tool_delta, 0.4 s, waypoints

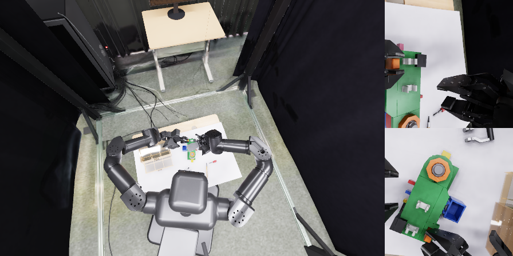R 70 1140 322, -21 98 6, -44 -15 89, 32. L -23 1165 374, 84 54 1, 1 0 -100, 16. Camera 1294, 2 92 38, 100 -2 0

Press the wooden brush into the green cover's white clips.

R501477499500496484501 L502501503500498500484
